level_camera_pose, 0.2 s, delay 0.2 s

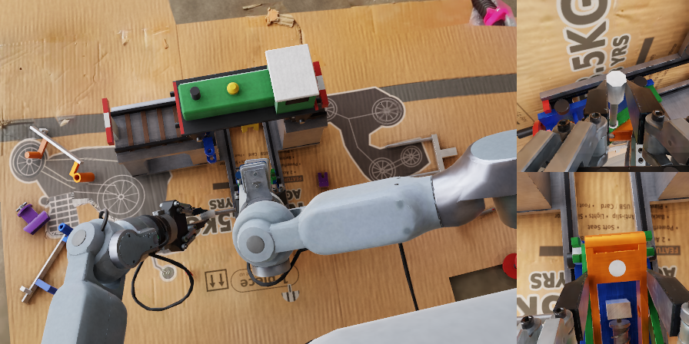R 1 1132 283, -3 90 44, 99 -5 15, 46. L -104 1143 233, 46 82 35, -17 -31 94, 15. Camera 1206, 0 96 27, 100 0 0
R500783321497590544599495515046 L474786308546582535483469594015

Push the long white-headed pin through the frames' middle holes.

R501783321497590545599495515001 L475786308546582535483469594000
